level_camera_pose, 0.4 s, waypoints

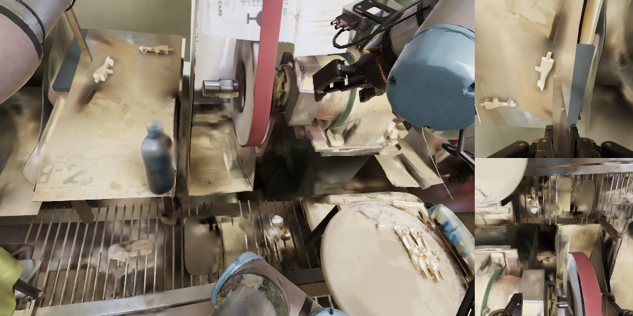R 235 298 411, -7 88 47, -99 -1 -14, 88. L -443 389 847, -10 84 53, -98 0 -19, 21. Camera 722, 12 77 62, 99 -15 0
R559574353493588547401499486088 L389597462490584553402500481021

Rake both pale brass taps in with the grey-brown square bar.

L389596461490584553402500481000
